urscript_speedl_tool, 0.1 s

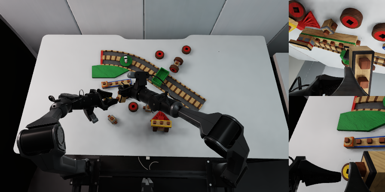R -91 794 359, -63 57 53, 76 58 29, 43. L -149 819 314, 76 57 30, -58 40 71, 47. Camera 954, 0 93 37, 100 0 0

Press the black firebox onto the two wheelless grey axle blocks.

speedl(in_tool([0.000, 0.000, 0.000, 0.00, 0.00, 0.00]), a=5) # right
rq_move(185) # right
speedl(in_tool([0.004, 0.002, 0.067, 0.00, 0.00, 0.00]), a=5) # left
rq_move(137) # left
